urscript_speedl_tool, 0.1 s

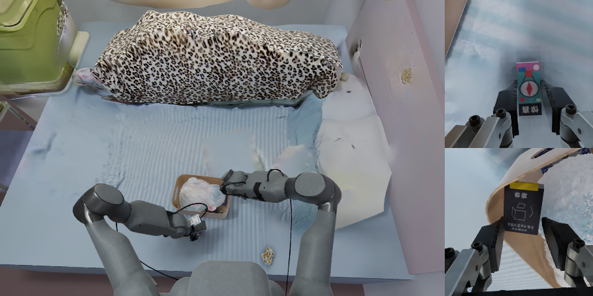R 3 1296 498, -22 92 34, -60 14 -79, 39. L -128 1394 274, 19 98 7, 36 0 -93, 20. Camera 1413, 0 88 48, 100 0 0

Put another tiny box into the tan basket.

speedl(in_tool([0.000, 0.000, 0.000, 0.00, 0.00, 0.00]), a=5) # right
rq_move(155) # right
speedl(in_tool([0.000, 0.000, 0.000, 0.00, 0.00, 0.00]), a=5) # left
rq_move(237) # left
